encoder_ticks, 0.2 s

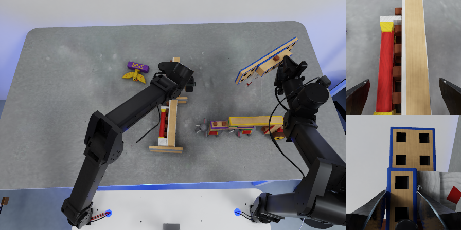R joints -16 87 46 43 -21 90, 463 -381 251, 100 7 0, 0 0 -100, 31. L joints -37 136 116 -35 -24 -31, 501 -14 69, 65 -1 -76, -2 -100 0, 82. Camera 5 -8 847, 41 0 -91, -1 -100 0
1861,3034,2576,2535,1806,3075,31,1625,3593,3369,1648,1774,1699,82

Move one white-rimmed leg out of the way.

1861,3034,2576,2535,1806,3075,0,1630,3611,3382,1649,1781,1707,82
